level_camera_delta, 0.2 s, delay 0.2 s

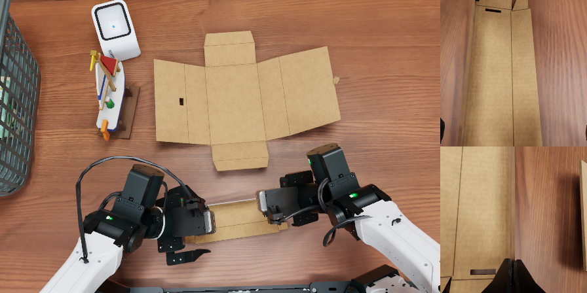R 111 857 179, -59 79 17, -13 -31 94, 3. L -41 836 116, 70 71 8, 11 0 -99, 97. Camera 901, 0 95 32, 100 0 0

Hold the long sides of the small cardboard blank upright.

R507508488502504498497 L500500500
